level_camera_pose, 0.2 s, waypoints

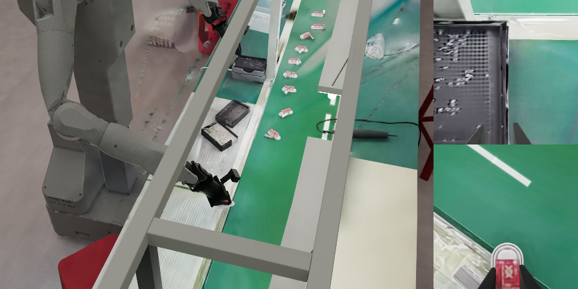R 37 1465 1245, 53 82 19, 33 0 -94, 15. L 100 1373 2037, 55 82 -16, -27 0 -96, 19. Base. Head 0 58. Camera 1517, 0 69 72, 100 0 0
R509866561553582519533500406015 L525843759555582484473500404019 B500500500 E500500

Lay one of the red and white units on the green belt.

R521867559554583516529500404000 L525843759555582484473499404020 B500500501
